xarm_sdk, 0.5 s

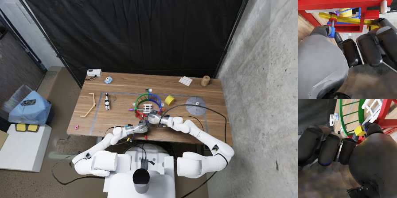R 454 -9 161, 86 13 -49, 1 -97 -24, 16, tips -69 -150 228, -67 -174 229, -31 -138 134, -12 -143 127, 7 -146 125. L 422 20 70, 88 -26 -40, -4 -88 48, 10, tips -47 161 216, -49 180 218, -18 147 127, 0 153 117, 17 159 112. Camera -125 -11 1378, 51 2 -86, 5 -100 1
right.set_servo_cartesian([454.3, -9.2, 161.0, -154.0, -57.1, -21.8])
right.set_gripper_position(141)
right.move_thumb(-68.8, -150.2, 227.8)
right.move_index(-67.2, -174.5, 228.6)
right.move_middle(-30.6, -137.6, 134.4)
right.move_ring(-12.2, -142.6, 127.0)
right.move_little(6.6, -146.0, 125.4)
left.set_servo_cartesian([421.7, 20.2, 69.7, 130.4, -51.4, 40.2])
left.set_gripper_position(85)
left.move_thumb(-47.2, 160.9, 216.0)
left.move_index(-48.8, 180.4, 218.0)
left.move_middle(-17.8, 147.0, 126.6)
left.move_ring(-0.4, 153.0, 117.1)
left.move_little(17.2, 158.9, 112.1)

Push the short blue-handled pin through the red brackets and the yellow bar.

right.set_servo_cartesian([454.3, -9.5, 160.7, -154.1, -57.1, -21.7])
right.set_gripper_position(0)
right.move_thumb(-69.0, -150.0, 227.9)
right.move_index(-67.2, -174.3, 228.6)
right.move_little(6.6, -146.2, 125.3)
left.set_servo_cartesian([434.0, 19.7, 69.7, 131.1, -51.6, 40.8])
left.set_gripper_position(0)
left.move_thumb(-47.4, 160.6, 216.1)
left.move_index(-48.8, 180.2, 218.0)
left.move_ring(-0.4, 152.9, 117.3)
